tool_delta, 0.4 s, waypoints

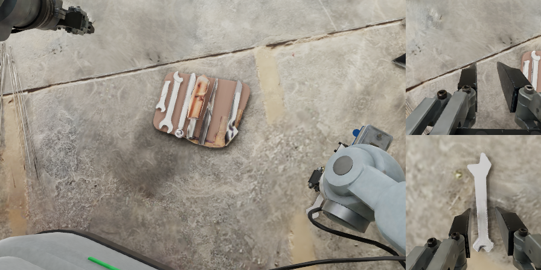R 131 840 41, 0 100 0, 86 0 -51, 28. L -300 653 324, 6 97 25, 97 0 -23, 22. Camera 855, -13 97 19, 99 13 0

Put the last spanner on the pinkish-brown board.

R499499504500500500501 L500500500500500500499
